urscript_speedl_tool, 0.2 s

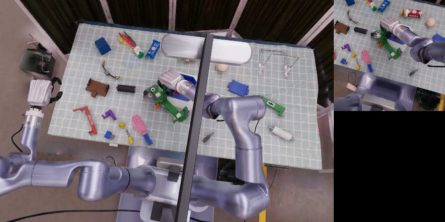R -9 993 391, -40 84 -37, -67 1 74, 13, tips -26 95 107, -46 107 132, -41 79 80, -55 82 68, -71 77 58. L -438 893 364, 48 76 44, 5 -52 85, 29, tips 10 100 121, 30 120 148, 33 77 94, 46 80 80, 63 78 73. Camera 1177, 0 96 28, 100 0 0

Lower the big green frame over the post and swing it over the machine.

speedl(in_tool([-0.007, 0.010, -0.005, 0.22, -0.01, -0.23]), a=5) # right
rq_move(255) # right
set_thumb([0.000, 0.000, 0.000]) # right
set_index([0.000, 0.000, 0.000]) # right
set_middle([0.000, 0.000, 0.000]) # right
set_ring([0.000, 0.000, 0.000]) # right
set_little([0.000, 0.000, 0.000]) # right
speedl(in_tool([0.000, 0.000, 0.000, 0.00, 0.00, 0.00]), a=5) # left
rq_move(175) # left
set_thumb([0.000, 0.000, 0.000]) # left
set_index([0.000, 0.000, 0.000]) # left
set_middle([0.000, 0.000, 0.000]) # left
set_ring([0.000, 0.000, 0.000]) # left
set_little([0.000, 0.000, 0.000]) # left
